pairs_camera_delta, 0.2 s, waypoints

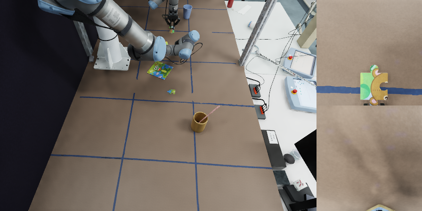R 95 -445 1506, -50 8 86, -65 63 -43, 0. L 126 -712 1693, 0 57 82, -100 -5 4, 21. Camera 1004, 0 -57 -82

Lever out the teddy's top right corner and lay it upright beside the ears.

R: position x=+0 y=+5 z=+1 rotation rx=-0.4 ry=+0.0 rz=+0.3 grip=+1 | L: position x=-1 y=-8 z=-16 rotation rx=+0.1 ry=-0.1 rz=+0.0 grip=+40
